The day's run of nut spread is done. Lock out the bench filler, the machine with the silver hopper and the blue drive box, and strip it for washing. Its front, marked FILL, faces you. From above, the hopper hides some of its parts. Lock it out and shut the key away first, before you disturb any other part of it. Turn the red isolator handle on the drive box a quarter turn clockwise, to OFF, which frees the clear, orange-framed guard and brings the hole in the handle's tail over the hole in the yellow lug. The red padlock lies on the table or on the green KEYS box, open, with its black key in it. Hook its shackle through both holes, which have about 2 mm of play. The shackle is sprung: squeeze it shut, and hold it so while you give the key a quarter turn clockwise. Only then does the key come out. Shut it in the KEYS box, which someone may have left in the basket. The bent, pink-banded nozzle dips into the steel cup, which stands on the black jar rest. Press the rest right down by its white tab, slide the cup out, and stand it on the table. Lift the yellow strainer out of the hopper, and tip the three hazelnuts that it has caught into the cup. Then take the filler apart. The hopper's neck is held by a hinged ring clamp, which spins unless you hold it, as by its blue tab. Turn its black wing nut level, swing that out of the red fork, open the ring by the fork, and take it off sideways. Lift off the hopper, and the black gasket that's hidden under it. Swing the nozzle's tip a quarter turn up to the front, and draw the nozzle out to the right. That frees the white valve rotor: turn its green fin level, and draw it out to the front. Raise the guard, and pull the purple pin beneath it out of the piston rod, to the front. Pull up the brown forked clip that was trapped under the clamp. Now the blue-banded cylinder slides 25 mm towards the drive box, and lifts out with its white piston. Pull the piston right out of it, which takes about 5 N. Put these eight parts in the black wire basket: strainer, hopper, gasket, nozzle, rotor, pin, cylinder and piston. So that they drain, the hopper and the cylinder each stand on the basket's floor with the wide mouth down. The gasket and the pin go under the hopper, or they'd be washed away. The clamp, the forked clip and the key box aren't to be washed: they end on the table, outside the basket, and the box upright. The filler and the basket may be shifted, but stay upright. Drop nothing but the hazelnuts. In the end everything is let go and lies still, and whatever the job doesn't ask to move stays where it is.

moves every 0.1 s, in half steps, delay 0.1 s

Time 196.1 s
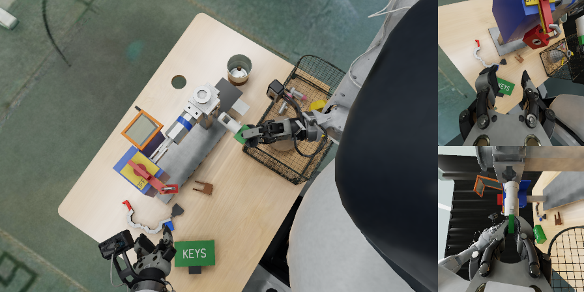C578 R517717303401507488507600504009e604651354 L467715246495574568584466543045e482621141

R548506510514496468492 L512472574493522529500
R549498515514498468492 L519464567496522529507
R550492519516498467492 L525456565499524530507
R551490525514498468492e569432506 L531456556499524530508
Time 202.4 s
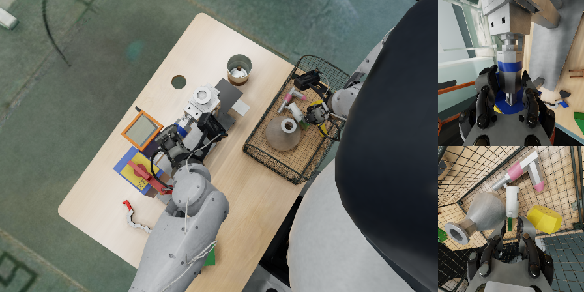C578 R568761327467594507584526547022e618636358 L474716303468568566555570455046e467642193

L494442509e495490486
L490460514507500503490e499500491
L485474513507498503490
L485474513507498503490
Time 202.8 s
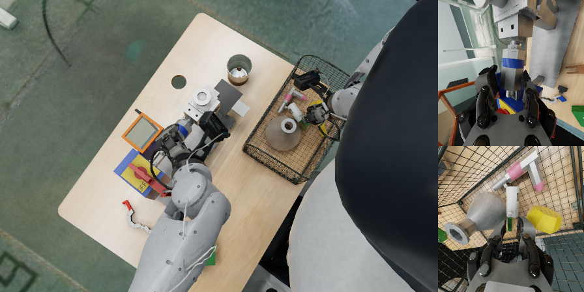C578 R568761327467594507584526547022e618636358 L475711302469569565555569453047e466640191

L485476513507498503490
L485476513507498503490
L485476513507498503490
L485476513507498503490
L485476513507498503490
L486476512507498503490
L485478510505498504490
L485480510504496502490
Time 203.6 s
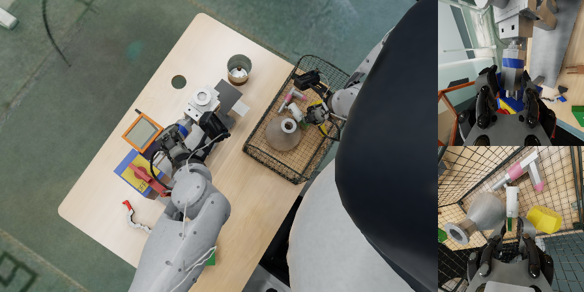C578 R568761327467594507584526547022e618636358 L475710302469569566555569453047e466640191

L485480510504496502490
L485480510505498504490
L485480510505498504490
L485480510505498504490
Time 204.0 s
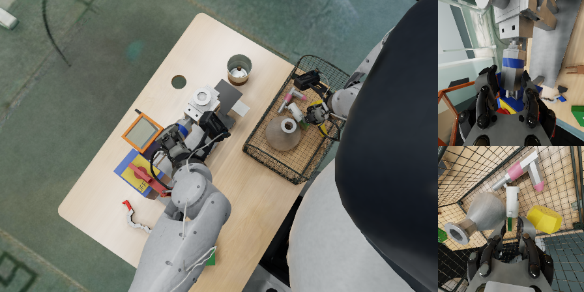C578 R568761327467594507584526547022e618636358 L475710302469569565555569453047e466640191

L485482510505498504490
L485482510505498504490
L485482510505498504490
L485480510504498502490
L495486506496498505490
L501492502488500511490
L496492498491502508490
L492496491
L492478491507500495490
